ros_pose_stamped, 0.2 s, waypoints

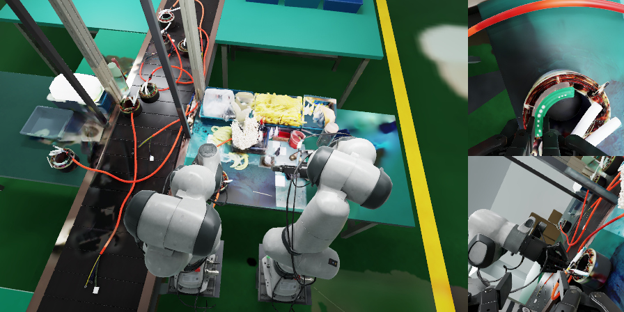R 369 -130 223, -1 100 0, 48 0 -88, 60. L 323 143 94, 1 0 -100, 94 -34 0, 13. Camera -127 22 1278, 46 3 -89, 7 -100 1
right_pose: {position: {x: 0.3694, y: -0.1297, z: 0.2230}, orientation: {x: -0.685, y: -0.181, z: -0.172, w: 0.685}}
right_gripper: {position: 0.0605}
left_pose: {position: {x: 0.3234, y: 0.1429, z: 0.0938}, orientation: {x: 0.818, y: 0.575, z: 0.003, w: 0.000}}
left_gripper: {position: 0.0129}

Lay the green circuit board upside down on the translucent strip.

right_pose: {position: {x: 0.3694, y: -0.1297, z: 0.2230}, orientation: {x: -0.685, y: -0.180, z: -0.172, w: 0.685}}
right_gripper: {position: 0.0597}
left_pose: {position: {x: 0.3239, y: 0.1428, z: 0.0920}, orientation: {x: 0.821, y: 0.572, z: 0.000, w: 0.001}}
left_gripper: {position: 0.0003}
